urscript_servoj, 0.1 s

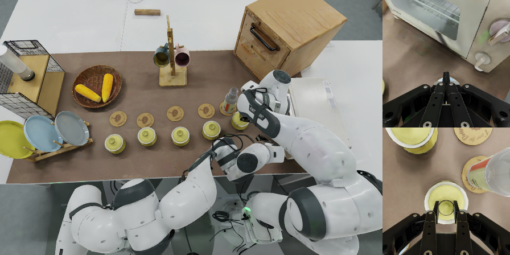R joints -15 -12 19 -143 19 131 -93, 449 -304 89, 3 18 -98, 100 -10 1, 29. L joints -101 42 32 -92 -18 172 -11, 299 -419 94, 41 -57 -71, -81 -59 0, 0. Camera 12 -26 1025, 38 -2 -92, -4 -100 0
servoj([-0.2694, -0.2085, 0.3331, -2.4905, 0.3377, 2.2781, -1.6175]) # right
rq_move(172) # right
servoj([-1.7642, 0.7256, 0.5537, -1.6039, -0.3199, 2.9952, -0.1896]) # left
rq_move(255) # left

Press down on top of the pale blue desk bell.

servoj([-0.2701, -0.2090, 0.3329, -2.4920, 0.3347, 2.2724, -1.6164]) # right
rq_move(254) # right
servoj([-1.7623, 0.7224, 0.5498, -1.6077, -0.3193, 2.9993, -0.1855]) # left
